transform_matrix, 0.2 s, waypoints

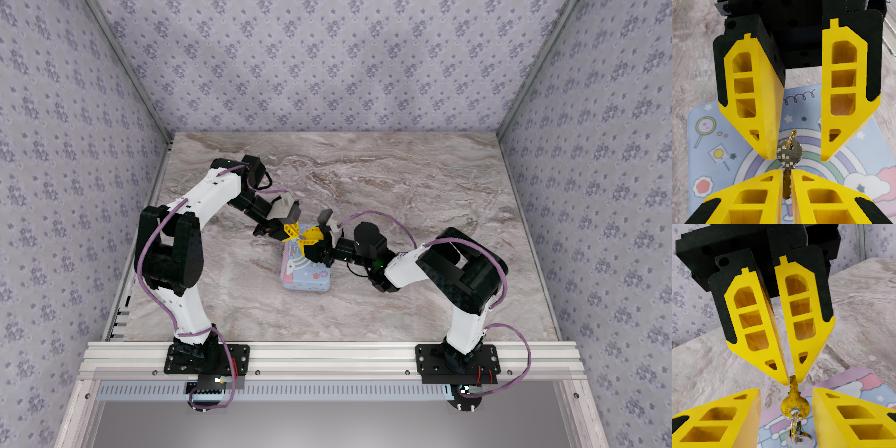R 265 71 134, 33 94 -12, 89 -35 -28, 27. L 279 98 138, -27 -73 -63, -95 29 7, 4. Camera -164 -8 945, 50 0 -86, 0 -100 0
right matrix: 0.306 0.892 0.332 0.265 0.014 -0.353 0.936 0.071 0.952 -0.282 -0.121 0.134; gripper: 0.027
left matrix: -0.135 -0.955 -0.266 0.279 -0.617 0.291 -0.731 0.098 0.775 0.066 -0.628 0.138; gripper: 0.004

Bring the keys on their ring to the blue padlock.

right matrix: 0.330 0.879 0.344 0.266 0.009 -0.368 0.930 0.070 0.944 -0.304 -0.130 0.131; gripper: 0.026
left matrix: -0.134 -0.955 -0.266 0.279 -0.617 0.291 -0.732 0.097 0.776 0.066 -0.628 0.138; gripper: 0.001
